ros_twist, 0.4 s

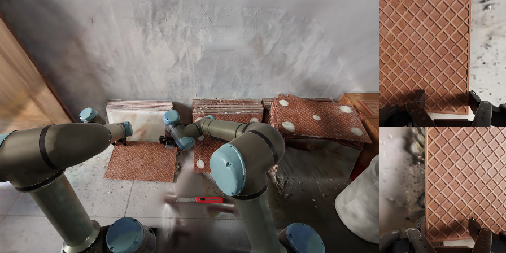R 509 215 42, 16 12 -98, 1 99 13, 70. L 519 543 44, 16 -13 -98, 6 99 -13, 70. Camera -128 58 930, 67 4 -74, 4 -100 -3

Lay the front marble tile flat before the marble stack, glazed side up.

right_twist: {linear: {x: 0.025, y: -0.001, z: 0.051}, angular: {x: 0.00, y: -0.24, z: -0.01}}
right_gripper: {position: 0.070}
left_twist: {linear: {x: 0.024, y: -0.002, z: 0.049}, angular: {x: 0.00, y: -0.22, z: 0.01}}
left_gripper: {position: 0.070}
